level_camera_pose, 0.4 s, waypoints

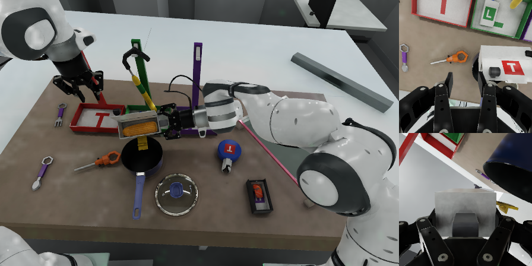R -146 675 503, -97 24 -6, 19 53 -83, 73. L -333 516 488, 2 100 1, 98 -2 21, 44. Camera 851, 4 82 57, 100 -5 0
R464669376403524494519553417073 L417629372502600501598498521044

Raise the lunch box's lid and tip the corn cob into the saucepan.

R463672377401516501512579440033 L415628372500600500598500520044
